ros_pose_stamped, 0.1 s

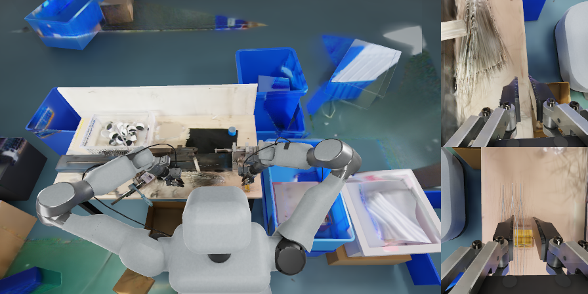R 431 -115 54, 0 32 -95, 100 1 0, 23. L 390 202 123, 0 -44 -90, -100 0 0, 12. Camera -157 -23 1263, 56 2 -83, 0 -100 -3
right_pose: {position: {x: 0.4311, y: -0.1147, z: 0.0539}, orientation: {x: -0.694, y: -0.701, z: -0.117, w: 0.116}}
right_gripper: {position: 0.0231}
left_pose: {position: {x: 0.3899, y: 0.2020, z: 0.1227}, orientation: {x: 0.689, y: -0.689, z: 0.158, w: 0.159}}
left_gripper: {position: 0.0120}

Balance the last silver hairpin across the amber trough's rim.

right_pose: {position: {x: 0.4381, y: -0.0697, z: 0.0786}, orientation: {x: -0.679, y: -0.719, z: -0.107, w: 0.102}}
right_gripper: {position: 0.0267}
left_pose: {position: {x: 0.3900, y: 0.2018, z: 0.1225}, orientation: {x: 0.689, y: -0.689, z: 0.158, w: 0.159}}
left_gripper: {position: 0.0111}
